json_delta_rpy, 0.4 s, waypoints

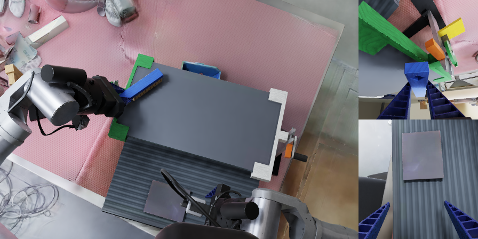R 196 -42 102, 2 46 -89, 98 -16 -7, 103. L 480 212 222, 37 -36 -86, 71 70 1, 28. Camera 137 17 1105, 31 4 -95, 13 -99 0

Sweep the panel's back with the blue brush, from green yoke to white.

{"left": {"position": {"x": -1.1, "y": -0.4, "z": -6.2}, "rotation": {"roll": 0.0, "pitch": 0.0, "yaw": 0.1}, "grip": 0.00}}
